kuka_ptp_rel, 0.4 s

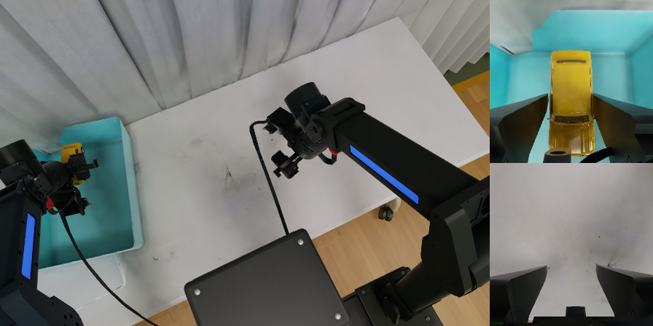R joints 5 108 72 -48 -9 -12, 358 -190 143, 11 14 -98, -31 94 10, 61. L joints 6 135 100 -25 10 -164, 565 291 117, 53 -10 -84, -19 -98 0, 44. Camera 186 7 844, 28 -12 -95, -40 -92 0

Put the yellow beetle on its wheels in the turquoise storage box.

R: GRIP(60.0)
L: PTP_REL {A1 0.01, A2 3.77, A3 -2.82, A4 6.65, A5 -0.01, A6 0.01}
L: GRIP(0.0)
